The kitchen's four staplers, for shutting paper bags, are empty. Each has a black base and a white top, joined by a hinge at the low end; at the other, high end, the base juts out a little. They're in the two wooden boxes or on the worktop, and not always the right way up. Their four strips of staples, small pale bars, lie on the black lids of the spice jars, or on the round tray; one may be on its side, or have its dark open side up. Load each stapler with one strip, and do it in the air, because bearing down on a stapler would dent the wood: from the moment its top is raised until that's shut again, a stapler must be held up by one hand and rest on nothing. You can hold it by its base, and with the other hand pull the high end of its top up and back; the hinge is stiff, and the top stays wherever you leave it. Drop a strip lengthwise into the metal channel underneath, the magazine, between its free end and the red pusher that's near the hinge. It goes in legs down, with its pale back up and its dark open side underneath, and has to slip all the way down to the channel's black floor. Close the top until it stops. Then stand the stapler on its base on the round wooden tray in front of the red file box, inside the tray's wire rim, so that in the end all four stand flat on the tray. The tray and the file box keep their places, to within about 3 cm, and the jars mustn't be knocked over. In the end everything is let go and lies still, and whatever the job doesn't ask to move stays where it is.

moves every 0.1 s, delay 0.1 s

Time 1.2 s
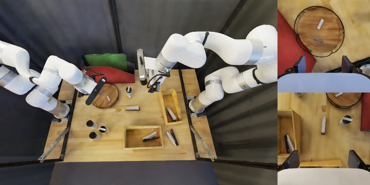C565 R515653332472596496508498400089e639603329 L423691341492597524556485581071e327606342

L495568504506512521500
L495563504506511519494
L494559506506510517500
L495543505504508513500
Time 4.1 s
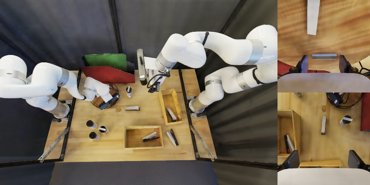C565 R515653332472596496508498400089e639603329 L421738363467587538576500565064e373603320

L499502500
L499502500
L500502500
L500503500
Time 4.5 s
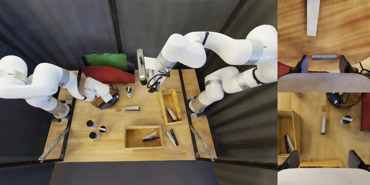C565 R515653332472596496508498400089e639603329 L421738363467587538576500565064e373603319

L499502500
L500500500
hold
L500499500
L499498500
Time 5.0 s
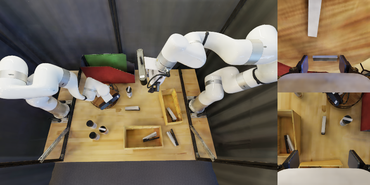C565 R515653332472596496508498400089e639603329 L421738363467587538576500565064e374603319

hold
hold
hold
hold
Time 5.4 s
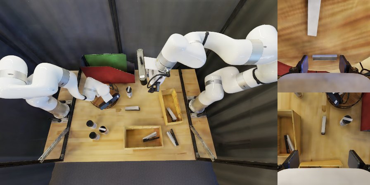C565 R515653332472596496508498400089e639603329 L421738363467587538576500565064e373603320

hold
L499500500500499499500
L499500500500499499495
L500500500500500500495
L501500500500500500495
L500500500500500500495
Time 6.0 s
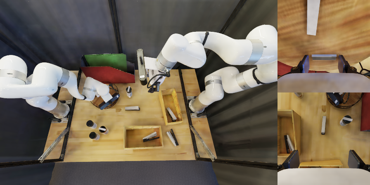C565 R515653332472596496508498400089e639603329 L421738363467587538575500566059e373603320

L500500500500500500495
L500500500500500500495
L500500499500500500495
L500500499500500500495
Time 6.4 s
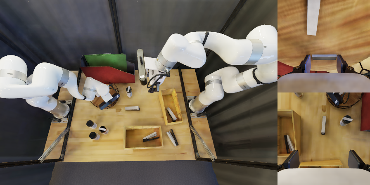C565 R515653332472596496508498400089e639603329 L421738363467587538575500566053e373603320

L500500500500500500495
L500500500500500500495
L500500500500500500495
L499500500500500500495
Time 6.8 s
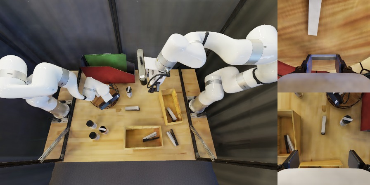C565 R515653332472596496508498400089e639603329 L421738363468587538575500566048e373603320

L499500499500500500495
L499500499500500500495
L500500500500500500507
hold
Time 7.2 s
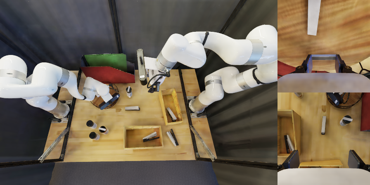C565 R515653332472596496508498400089e639603329 L421738363468587538575500566048e372603320

hold
hold
L500493500
L500486500
L502476500
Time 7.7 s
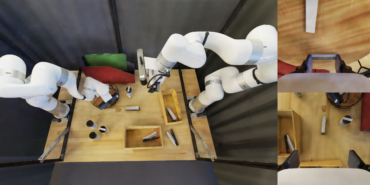C565 R515653332472596496508498400089e639603329 L420735363467586538575500566048e369602322

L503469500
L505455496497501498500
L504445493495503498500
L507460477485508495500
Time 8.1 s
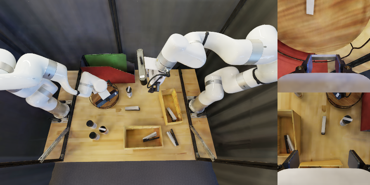C565 R515653332472596496508498400089e639603329 L419718362466587536576503564048e355600329

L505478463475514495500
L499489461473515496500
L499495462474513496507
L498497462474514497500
